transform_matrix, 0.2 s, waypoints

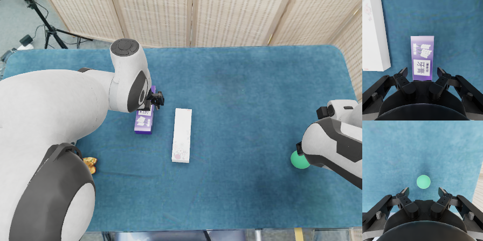R 436 -383 127, 0 0 -100, 7 -100 0, 85. L 601 163 41, -1 0 -100, 0 100 0, 85. Camera 220 5 843, 38 3 -92, 5 -100 -1
right matrix: 0.998 0.066 -0.001 0.436 0.066 -0.998 -0.002 -0.383 -0.001 0.001 -1.000 0.127; gripper: 0.085
left matrix: -1.000 0.000 -0.008 0.601 0.000 1.000 -0.005 0.163 0.008 -0.005 -1.000 0.041; gripper: 0.085

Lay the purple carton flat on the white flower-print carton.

right matrix: 0.998 0.066 -0.002 0.436 0.066 -0.998 -0.003 -0.383 -0.002 0.003 -1.000 0.126
left matrix: -1.000 0.001 -0.005 0.603 0.001 1.000 -0.007 0.162 0.005 -0.007 -1.000 0.025
